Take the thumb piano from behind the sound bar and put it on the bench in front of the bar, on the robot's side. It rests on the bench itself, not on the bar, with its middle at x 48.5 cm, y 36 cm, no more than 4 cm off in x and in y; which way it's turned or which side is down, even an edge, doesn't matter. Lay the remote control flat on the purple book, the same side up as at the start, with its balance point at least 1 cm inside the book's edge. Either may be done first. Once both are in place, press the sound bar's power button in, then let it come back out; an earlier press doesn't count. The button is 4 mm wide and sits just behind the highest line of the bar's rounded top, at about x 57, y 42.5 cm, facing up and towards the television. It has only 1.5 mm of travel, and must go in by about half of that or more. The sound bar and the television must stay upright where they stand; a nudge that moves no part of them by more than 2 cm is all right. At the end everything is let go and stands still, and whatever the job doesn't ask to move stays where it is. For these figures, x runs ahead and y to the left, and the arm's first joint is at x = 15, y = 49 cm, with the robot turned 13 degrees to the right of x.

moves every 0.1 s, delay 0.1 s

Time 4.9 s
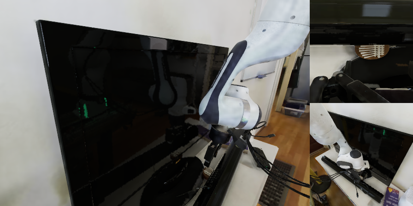C518 R561615387485599503439493421088e592456331

R498528505
R498524504
R498519503
R498515502
R498512502
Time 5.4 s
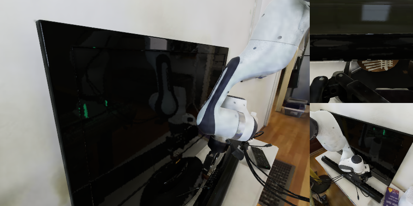C518 R560625387483599503438492422088e592464338

R498510502
R498507502
R499507502
R499508501
R499508501
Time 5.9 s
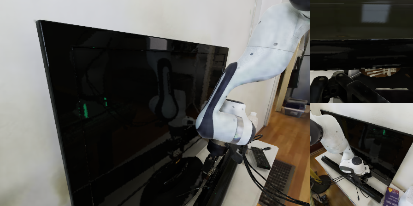C518 R560628388483599504438492422088e592467340

R499506501
R499504501
R499501501
hold
hold
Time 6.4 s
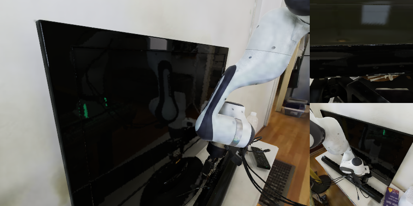C518 R560630388483599504438492422088e592469341

hold
R500499501500499500460
R500500501500499500460
R500500500500499500460
R500500500500499499460
R500500500500499499460
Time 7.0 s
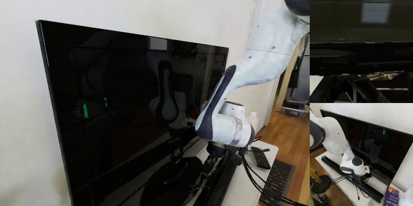C518 R560630388483598504439492421070e592469341

R500500500500499499460
R500500500500499499460
hold
hold
hold
hold
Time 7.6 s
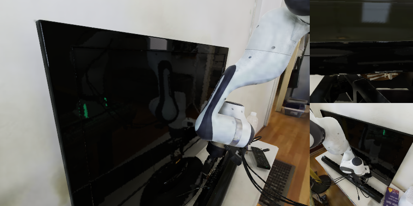C518 R560630388483599504439493421070e592469341

R498497501
R496493503
R496477503
R497460501
R499440497
